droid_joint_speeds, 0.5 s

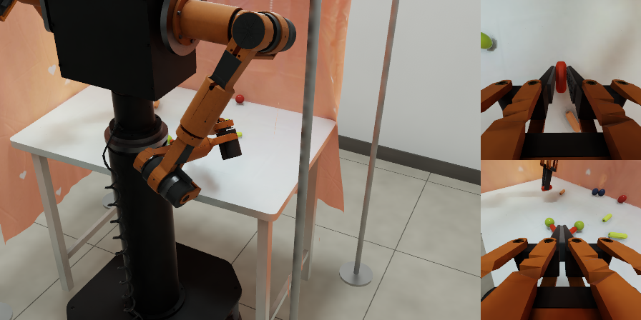R joints 68 -114 -85 -98 41 57 -89, 292 24 103, 52 67 -53, 79 -61 0, 0. L joints -123 -82 134 -74 -41 112 144, 427 312 69, -38 3 -93, 9 100 0, 17. Camera -1054 -867 1056, 74 39 -55, 47 -88 0

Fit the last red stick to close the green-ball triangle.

[0.00, 0.00, 0.00, 0.00, 0.00, 0.00, 0.00, 1.00, -0.05, 0.03, 0.00, -0.13, -0.09, 0.13, -0.09, 0.83]
